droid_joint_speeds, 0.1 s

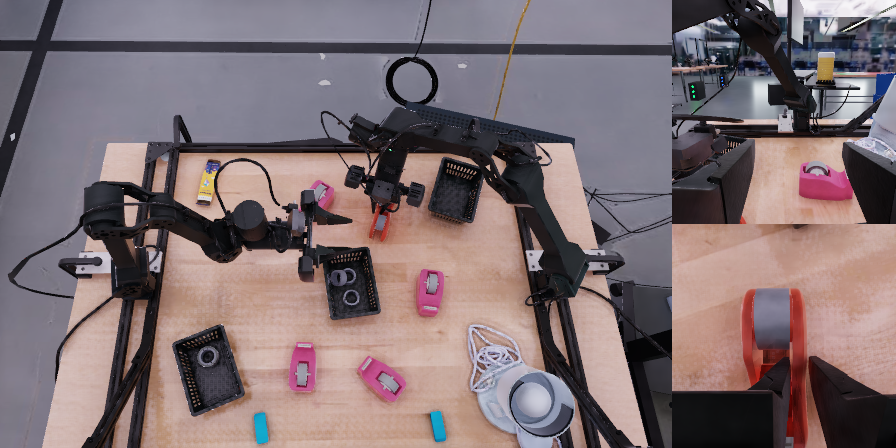R joints -34 136 111 -73 -25 -108, 179 -72 41, -42 14 -90, 31 95 0, 10. L joints 12 101 32 72 12 -1, 53 15 190, -1 -100 4, -100 1 0, 55. Camera -302 61 1060, 40 -3 -92, -1 -100 3

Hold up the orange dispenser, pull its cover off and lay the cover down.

[0.00, -0.05, 0.35, -0.40, 0.00, 0.00, 1.00, 0.00, 0.00, 0.00, 0.00, 0.00, 0.00, 0.35]
